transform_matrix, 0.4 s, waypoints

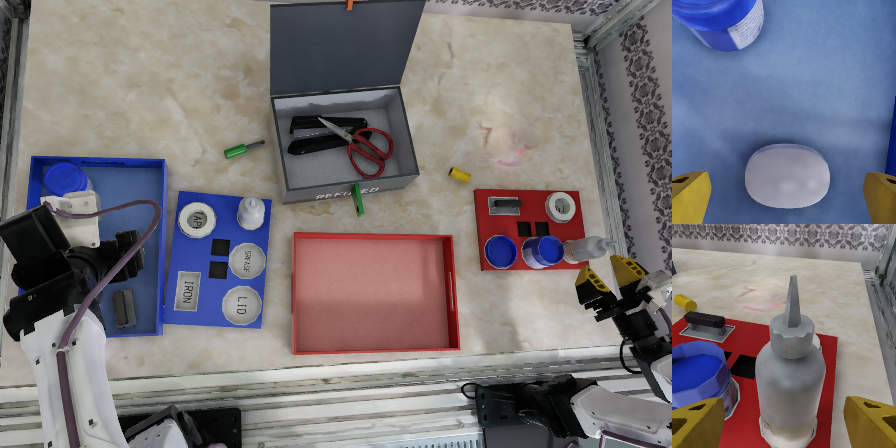R 235 -446 80, 95 24 -21, 25 -97 1, 59. L 291 414 71, 44 3 -90, 13 -99 3, 75. Camera 153 202 860, 20 -19 -96, -5 -98 19
right matrix: 0.197 0.250 0.948 0.235 0.063 -0.968 0.242 -0.446 0.978 0.012 -0.207 0.080; gripper: 0.059
left matrix: 0.887 0.132 0.442 0.291 0.133 -0.991 0.029 0.414 0.442 0.033 -0.897 0.071; gripper: 0.075

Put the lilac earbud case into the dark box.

right matrix: 0.196 0.251 0.948 0.235 0.063 -0.968 0.244 -0.446 0.979 0.012 -0.205 0.080; gripper: 0.060
left matrix: 0.921 0.115 0.371 0.279 0.108 -0.993 0.041 0.412 0.374 0.002 -0.928 0.071; gripper: 0.076
